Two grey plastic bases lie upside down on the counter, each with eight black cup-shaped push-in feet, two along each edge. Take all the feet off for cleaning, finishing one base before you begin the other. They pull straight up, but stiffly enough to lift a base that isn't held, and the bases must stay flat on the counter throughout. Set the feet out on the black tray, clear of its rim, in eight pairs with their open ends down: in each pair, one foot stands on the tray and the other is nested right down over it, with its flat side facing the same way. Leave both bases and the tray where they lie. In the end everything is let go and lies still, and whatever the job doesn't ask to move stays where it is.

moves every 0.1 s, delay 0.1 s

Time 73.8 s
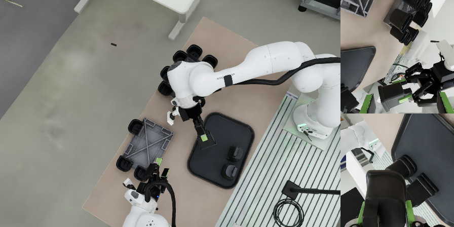C577 R540827299541561432498575567046e631772360 L492820272537541583467422553077e568747169

R549513507518477518490 L472510501485509512500
R550515507517477518490 L472510501485510512500
R550518508516477519490 L471511501484510513500
R549519509515477520490 L470512501484510513500
R547521508513477520490 L471512500485510513500
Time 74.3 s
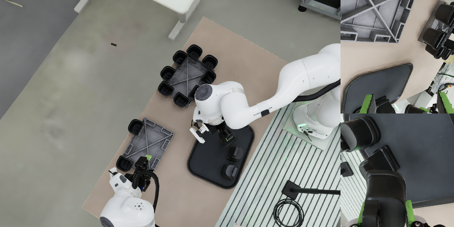C577 R564834303536590474446542572046e656752345 L478826273536570562495435576077e560751182

R546523507511477520490 L471514501485510512500
R540527504507479519490 L472516501485509512500
R536529503506480518490 L473515501485509512500
R528532501503484515490 L473515500486509512500
R522533500501487512490 L473516499487509511500
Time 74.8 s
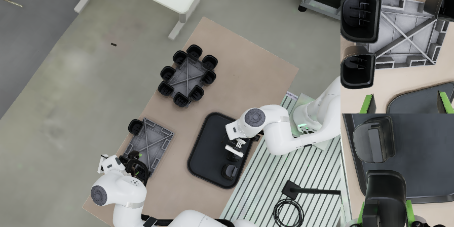C577 R584847305508600499412507547046e692746321 L464833273526590534522460589077e553758195

R511535502500494506490 L475516499488508510500
R503535502 L477515499488508510500
R498530501 L479514499489508509500
R498525502 L479515500490507509500
R500517503 L481514499491505508500
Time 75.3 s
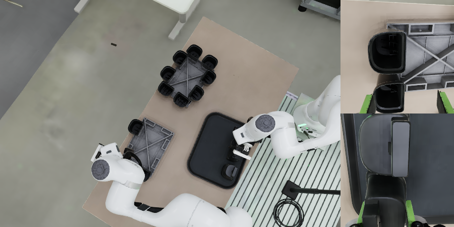C577 R588863304500600500408500539046e696747320 L452840272512599511540485590077e548766205

R501513502 L484512499492505507500
R500509502 L488509499494504505500
R500507502 L489508499496503504500
R500504502 L494505499498502502500
R500502502 L498502500
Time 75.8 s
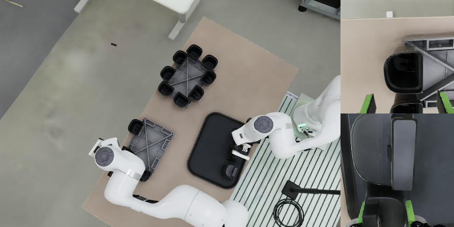C577 R588868304500600500408500539046e693746321 L445845271502600499547500588077e546770210

R501501502
R501501502
R501501502 L500502500
R501501502 L500502500
R501501502
R501501502
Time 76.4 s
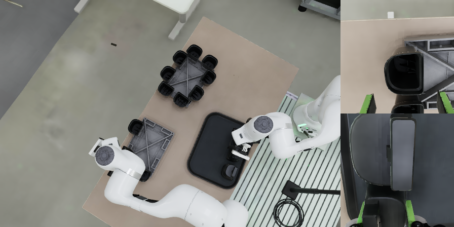C577 R588868305500600500408500540046e693746321 L445845272502600499547500588077e546771210

R501501502
R501501502500500500514 L500508499
R501501501500500500512 L500515499
R501497501500500500512 L500524499
R499493500500500500505 L501527501
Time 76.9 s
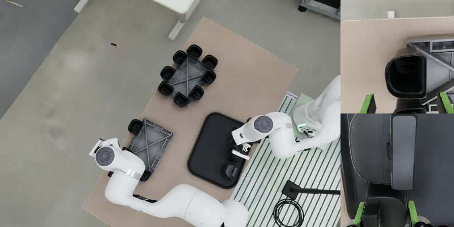C577 R589868305500600500408500540055e693746321 L445849271502600498547500588077e546771210

R500481499 L501526501
R501473499 L501524501
R501464499 L501518501
R502461498 L501514501
R489466497496505499460 L501508501
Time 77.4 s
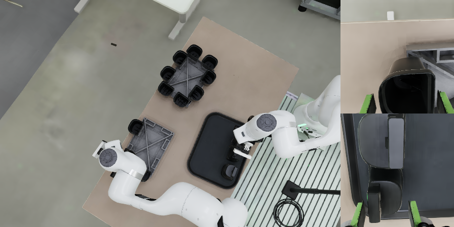C577 R588857305500600501408499540057e697747320 L445861271502600498547500588077e546772212

R476471496492511498460 L501504501
R459481496488517497460
R450486495486521496460
R442490491485524496465
R437493490485527496474
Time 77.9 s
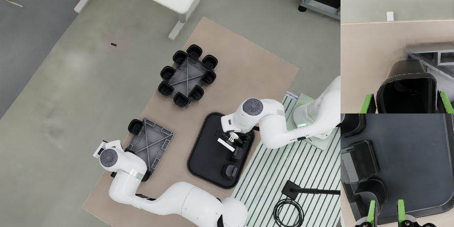C577 R571846304501599483424512563022e685746327 L445862271502600499547500588077e546773212

R432497489485529497483
R430501490486530497491
R430504489487530497500
R430505489488531497500
R430507489490532497500
